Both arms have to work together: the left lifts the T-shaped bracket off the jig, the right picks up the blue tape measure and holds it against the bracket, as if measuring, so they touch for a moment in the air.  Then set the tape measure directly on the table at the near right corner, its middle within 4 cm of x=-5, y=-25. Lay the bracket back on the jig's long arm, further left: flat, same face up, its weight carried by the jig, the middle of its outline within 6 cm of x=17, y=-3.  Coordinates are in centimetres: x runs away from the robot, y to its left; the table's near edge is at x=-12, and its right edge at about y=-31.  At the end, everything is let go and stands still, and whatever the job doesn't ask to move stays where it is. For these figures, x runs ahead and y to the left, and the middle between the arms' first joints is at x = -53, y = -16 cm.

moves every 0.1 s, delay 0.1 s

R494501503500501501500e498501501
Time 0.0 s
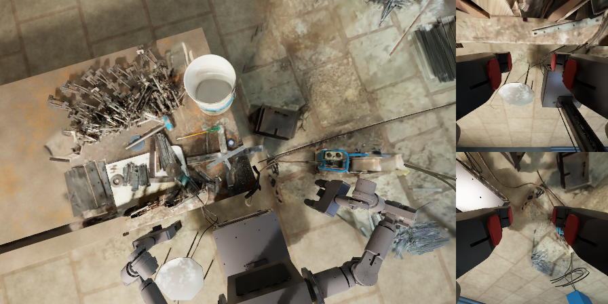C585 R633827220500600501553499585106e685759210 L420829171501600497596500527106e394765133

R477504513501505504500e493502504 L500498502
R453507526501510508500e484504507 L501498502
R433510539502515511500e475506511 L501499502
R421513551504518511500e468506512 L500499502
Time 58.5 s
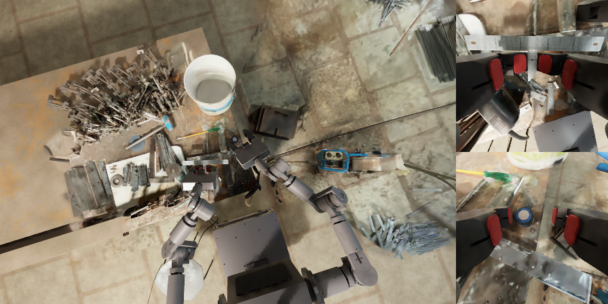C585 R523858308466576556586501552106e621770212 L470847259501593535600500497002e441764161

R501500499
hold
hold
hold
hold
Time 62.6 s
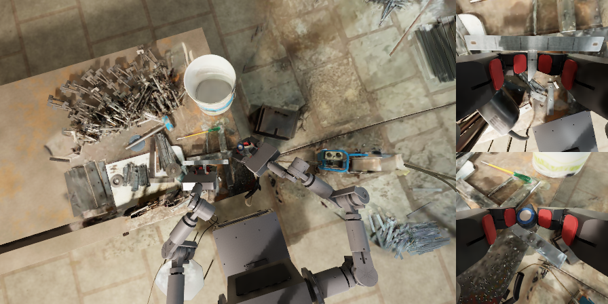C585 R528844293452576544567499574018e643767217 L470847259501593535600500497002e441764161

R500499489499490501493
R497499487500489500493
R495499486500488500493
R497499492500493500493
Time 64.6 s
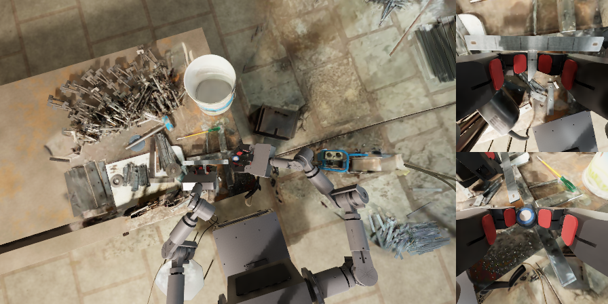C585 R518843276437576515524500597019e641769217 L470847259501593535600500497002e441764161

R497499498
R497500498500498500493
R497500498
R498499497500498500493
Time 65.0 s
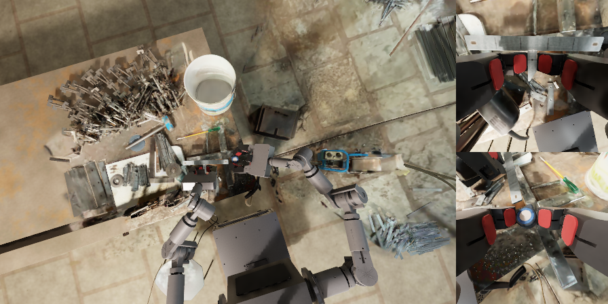C585 R517843275437576514521500598019e640768217 L470847259501593535600500497002e441764161

R498499498
R498500498
R498500498500499500493
R498500498
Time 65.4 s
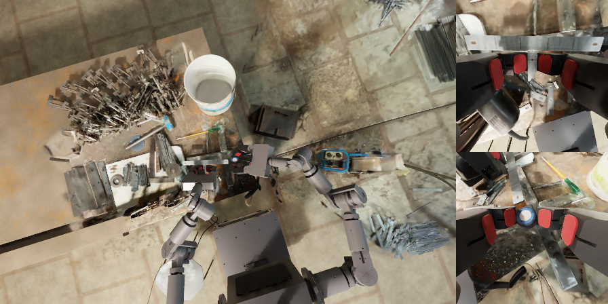C585 R516843274436576513520500598019e639768217 L470847259501593535600500497002e441764161

R497500498500499500493
R498499498
R498499498500498500493
R498500498
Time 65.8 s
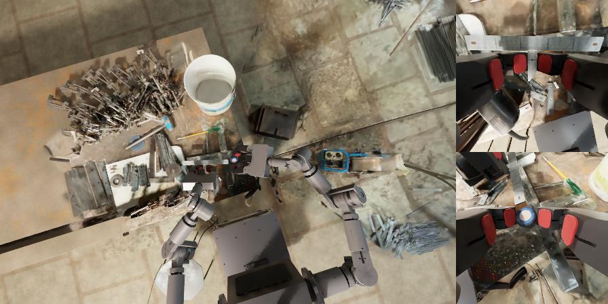C585 R515843273436576512518500598019e638768217 L470847259501593535600500497002e441764161

R498500498
R498499499
hold
hold
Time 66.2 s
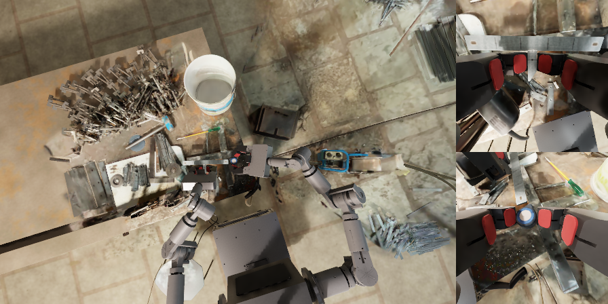C585 R515843273436576511517500599019e637768217 L470847259501593535600500497002e441764161

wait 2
R499499499
R499499498
R500499499
R499498499
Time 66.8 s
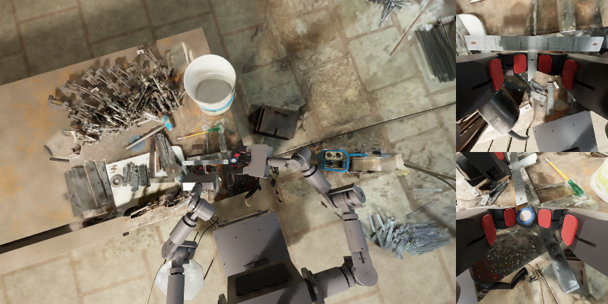C585 R514843273436576511518500598019e637768217 L470847259501593535600500497002e441764161

R499499499
R500499499
R499498499
R499498498
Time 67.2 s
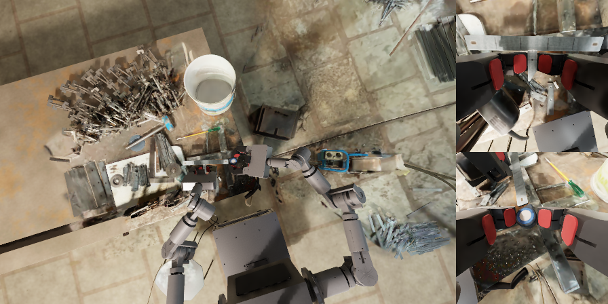C585 R514843272436576511518500598019e637768217 L470847259501593535600500497002e441764161

R499498498
hold
R499500500
R498500500
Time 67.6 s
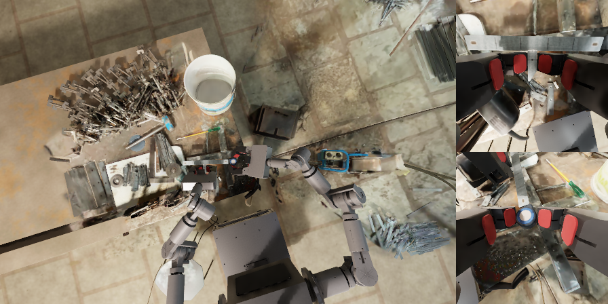C585 R514842271436576511518500598019e637767217 L470847259501593535600500497002e441764161

R498500500
R498500500
R498500500
R498500500
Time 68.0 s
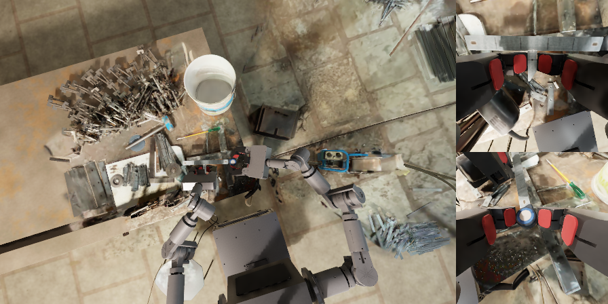C585 R513842271436576511517500599019e637767217 L470847259501593535600500497002e441764161

R497500500
R498500500
R500500500
R500500500
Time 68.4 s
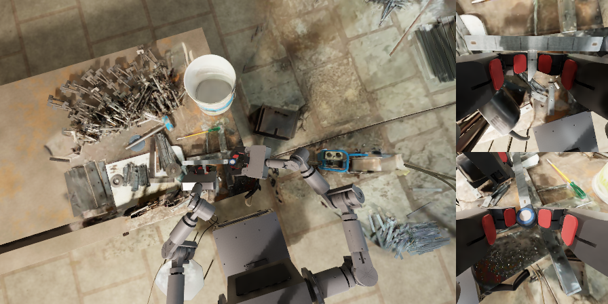C585 R512842271437577511517500599019e636767217 L470847259501593536600500497002e441764161

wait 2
R506500498
R511499497500502500493
R514499497
R515500497500502500493
R515500497
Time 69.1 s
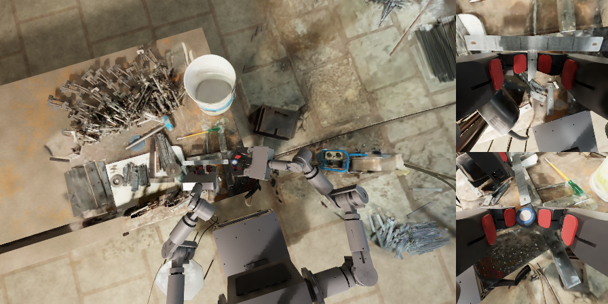C585 R516841270437576512519500598019e642768217 L470847259501594535600500497002e441764161

R515500497500502500493
R513500497500503500493
R511500494500504500493 L501502502
R510500491500504500493 L502504503500498500498
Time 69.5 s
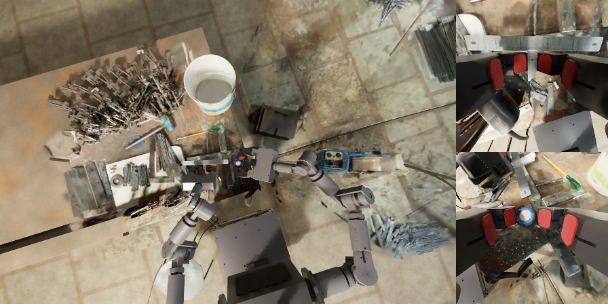C585 R522841268437576514523501597019e649769217 L470847259501593535600500497002e441764162

R510501489500505500493 L502504504
R510501489500505500493 L502505504500498500498
R510501490500505500493 L503505503500498500498
R510501490500505499493 L503505503500497500498
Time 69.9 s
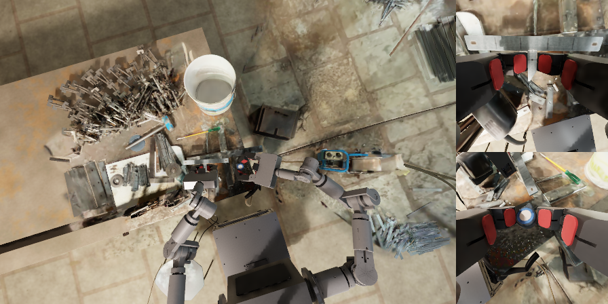C585 R526841263438576518530501596019e656770216 L471849260500594535600500500002e443764162

R507501492500504499493 L502504503
R506501491500504500493 L502504503
R506501489501506500493 L502505503500498500498
R506502488501506500493 L503506503
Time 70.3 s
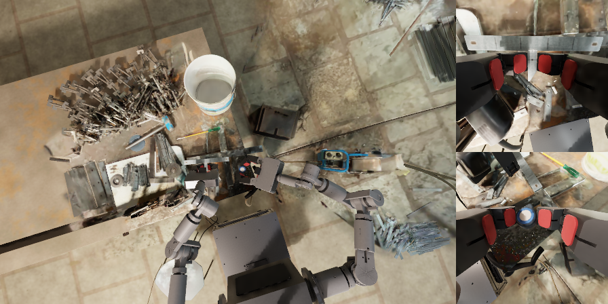C585 R529842259440577523536501593019e660769216 L472851261499594535600500503002e445764162

R505502488500506500493 L503506503500498500498
R506502487500506500493 L502506504500498500498
R505501488500505500493 L502505503500498500498
R505503490500505500493 L502505503
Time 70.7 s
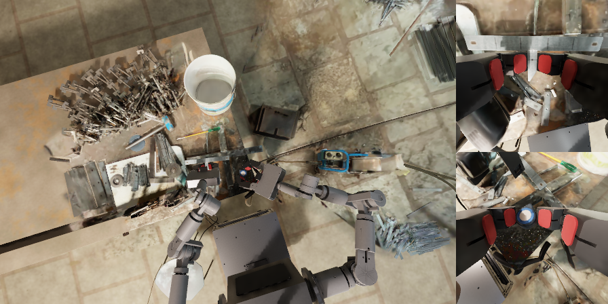C585 R530842253442576528544501590019e662769215 L473854262498594535600500506002e448764163

R505505489500505500493 L502505503501498500498
R504506488501505500493 L502505503
R505507488501505499493 L501506502
R504506488500505499493 L501506502500499500498
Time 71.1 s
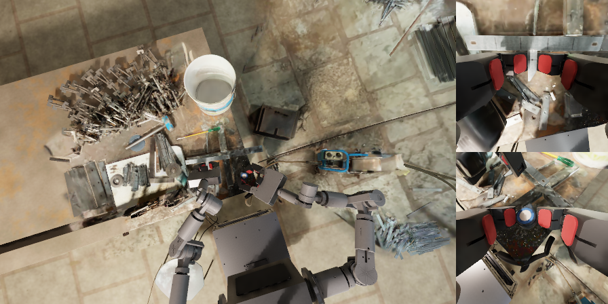C585 R532844249444576533551501586019e662770215 L474856263497593536600500508002e450764163

R504506488500505500493 L502506502500498500498
R503505491500504500493 L502505502
R503507492 L501504502
R503510493500502500493 L500504501
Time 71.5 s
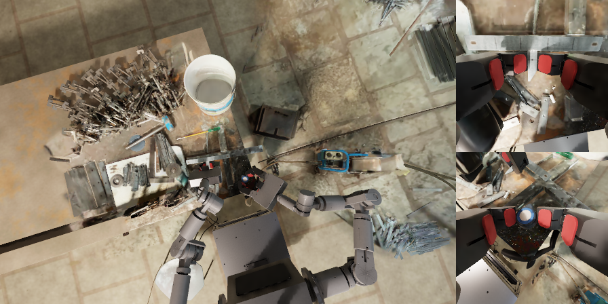C585 R534847244447577536556501583019e660772215 L474858264497593536600500510002e451764163

R503510493500503500493 L500504501
R502509493e498498501 L501504501500499500498
R502509494500502500493e499496501 L501504501
R502507496 L501503501
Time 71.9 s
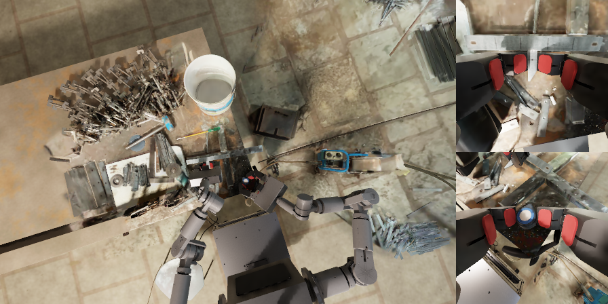C585 R536851241448577537559501581019e660773214 L474860265496593536599500510002e452764163

R501506496 L500503501
R501506496501501500493 L500503501
R501506496 L500502500
R501505497500501500493e497496502 L500502500
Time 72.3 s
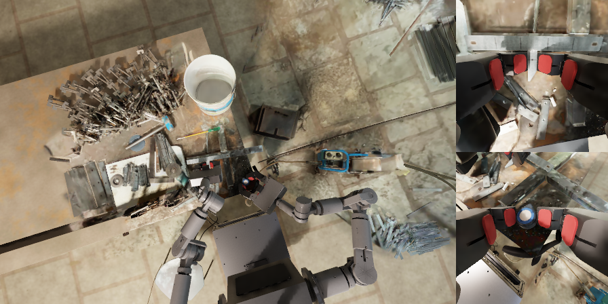C585 R536853239448576539560500580019e659774214 L474861265496593536599500511002e453764163

R502504498e498493503
R500502499 L500502500
R500503499 L500502501e504497501
R500504499 Le504497501
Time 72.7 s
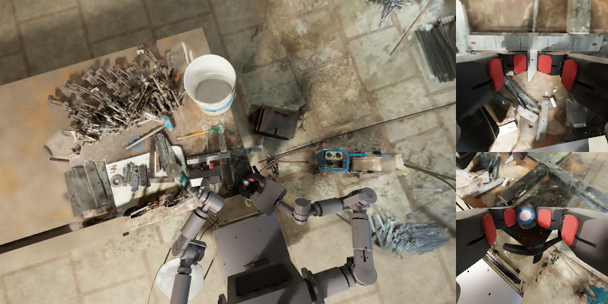C585 R536855238449577539560500580019e659773214 L475862265496593536599500511002e453765163

R500504499 L500501500
R500503499
R500503499e498494502 L500501500
R500503499e498492503 L500502500500499500498
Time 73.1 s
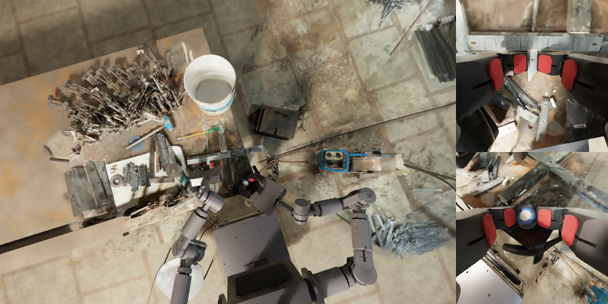C585 R536857237449577539560500580019e659774214 L475862265496593536599500510002e453765163

R500501500500501500493
R500501500
R500502500
R500502500 L500501501
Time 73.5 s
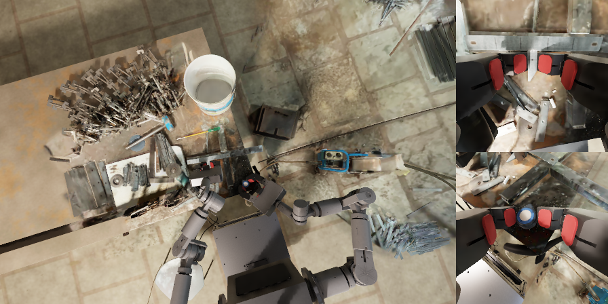C585 R536857237449577539561501579019e658772215 L475862265496593536599500511002e453765163

R501503500
R501503499e499493502 L500501501
R500502499e499492503
R500501500 L500501501
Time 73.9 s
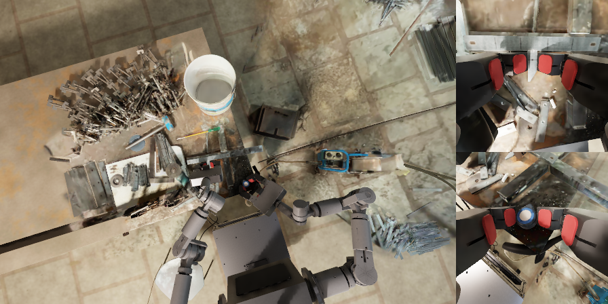C585 R537859236449577539561500579019e658772215 L475862265496593536599500511002e454764163

R500502500
hold
hold
hold
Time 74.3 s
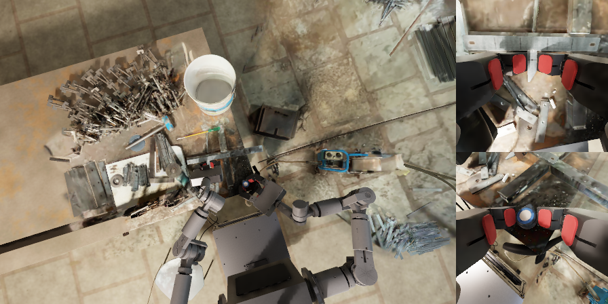C585 R536859236449577539561500579019e658771215 L475862265496593536599500511002e454764163

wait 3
R500501500
R500502500
R500502500
R500502500
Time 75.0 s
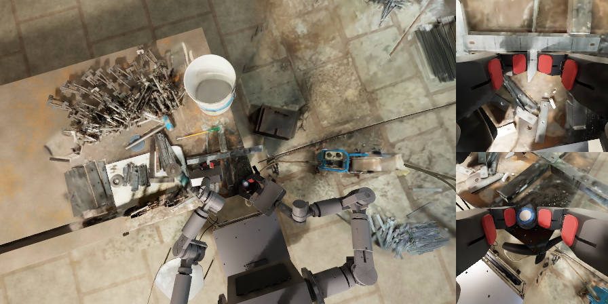C585 R536860236449577539561500579019e658771215 L475862265496593536599500511002e454764163

R500502500
R500502500e498494502
R500502499e498493503
R500500500
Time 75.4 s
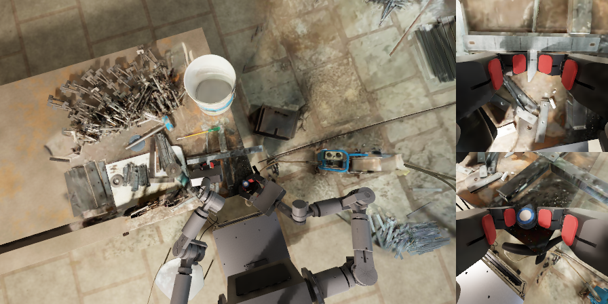C585 R536860236449577539561501579018e658770215 L475862265496593536599500511002e454764163

R500500500
R501500500
R501499500
hold
R501498499500500500508 L500497500
R501497499 L500493500
R502496499500500500540 L500490499500500500514
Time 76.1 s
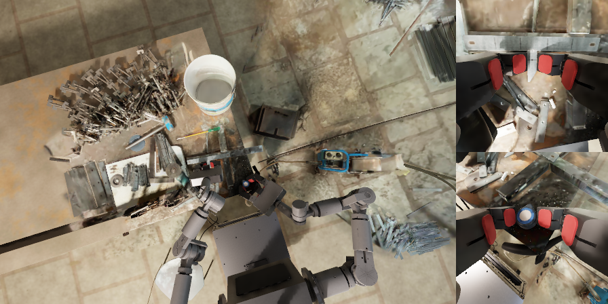C585 R537860237449577539561500579018e658769216 L475862265496593536599500511002e454764163

R503494498500500500540 L501488498500500500505
R504492498500500500540 L501487497500500500523
R504491498500500500540e501486503 L500488496500500500520
R504488498500500500540e500482504 L500487495500500500540
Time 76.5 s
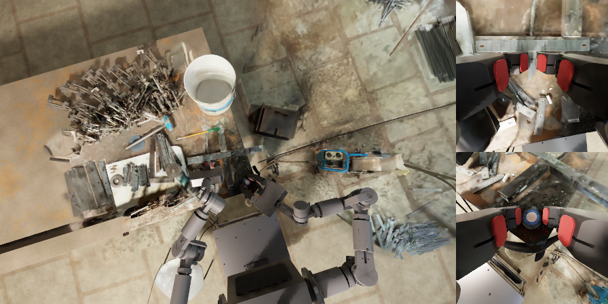C585 R538857236449577539561501579074e659767216 L476857265496593537599500510023e453763163

R504484498500500500521 L500486494499500500540
R506477496500500500507 L501481492499500500540
R508472495 L501476491500500500540
R509468495 L502471489500499500529
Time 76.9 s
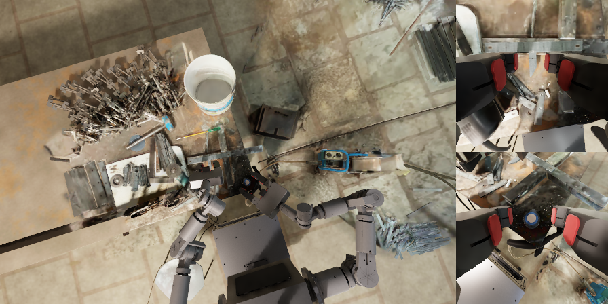C585 R540850234449577539561501579106e660759217 L476849262496593536600500510087e451761163

R510466494e504466502 L503467487500499500511
R510469494e504465501 L502467486
R509473494 L502472485
R506486495 L500485491
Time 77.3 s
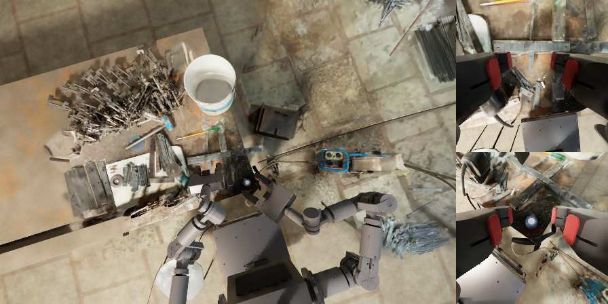C585 R543836232449576539561501579106e662748218 L478836257496593537599500511106e449758163

R503496499 L500496498
hold
hold
hold
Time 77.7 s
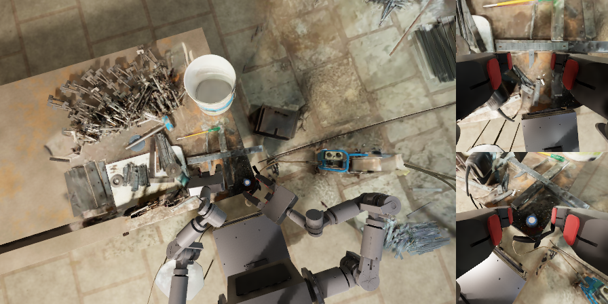C585 R544834231449576539561501579106e663746218 L478834256496593536599500511106e448757164

hold
hold
hold
hold
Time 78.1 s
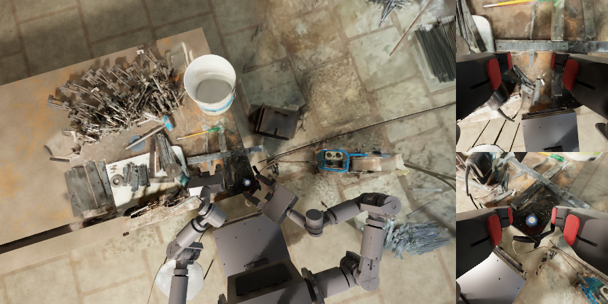C585 R544834231449576539561501579106e663746218 L477834256496593536599500511106e448757164

hold
hold
hold
hold
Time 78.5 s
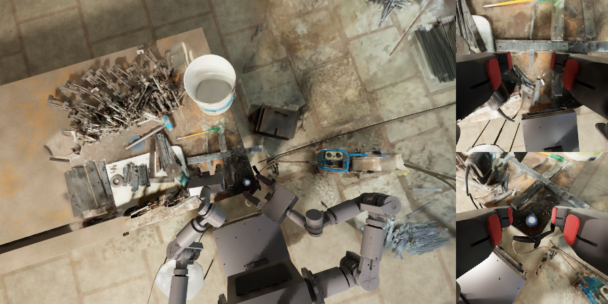C585 R544834231449576539561501579106e663746218 L477834256496593536599500511106e448757164

hold
hold
hold
hold
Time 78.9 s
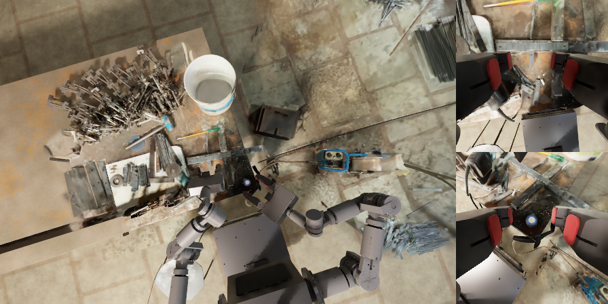C585 R544834231449576539561501579106e663746218 L477834256496593536599500511106e448757164

done
